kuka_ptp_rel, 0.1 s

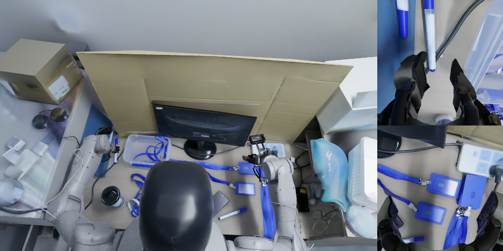R joints -74 -46 94 -112 -43 -1 79, 464 -350 212, 57 15 -81, 26 -96 1, 121. L joints 53 -45 -61 -75 32 17 -71, 481 405 79, 24 -3 -97, 17 -98 8, 30. Camera 2 -38 1338, 47 3 -88, 7 -100 1

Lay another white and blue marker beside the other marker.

L: PTP_REL {A1 -0.01, A2 -0.02, A3 0.05, A4 0.06, A5 -0.02, A6 -0.02, A7 0.07}
L: GRIP(30.6)
